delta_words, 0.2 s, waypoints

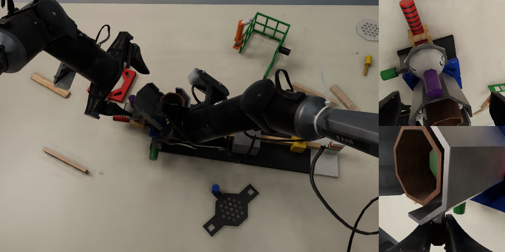R -34 596 276, -69 72 11, 71 70 -11, 15. L -102 567 356, 50 87 4, 33 -23 92, 87. Camera 705, 1 90 44, 100 -1 0

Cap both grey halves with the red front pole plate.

R right 0 tipaway 0 close 15 L right 8 up 9 near 12 tipnear 6 ccw 6 tipright 3 close 1
